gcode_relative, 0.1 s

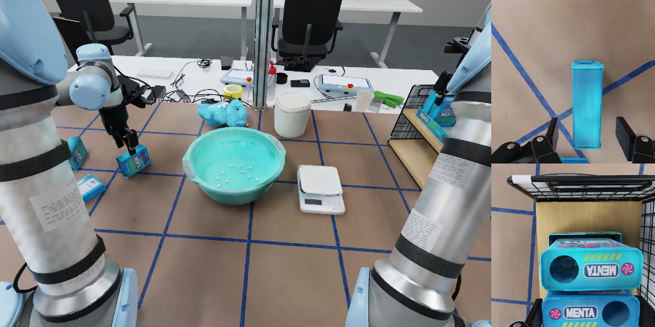R 701 -609 241, 0 0 -100, 14 -99 0, 88. L 562 416 100, 1 1 -100, -53 -85 -1, 61. Camera -111 -18 674, 74 5 -67, 7 -100 1

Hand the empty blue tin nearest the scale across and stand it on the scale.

T1 G91 G1 X0.0 Y0.0 Z11.0
T2 G91 G1 X-0.4 Y0.0 Z-5.3 A0.0 B0.0 C0.0 S61.1
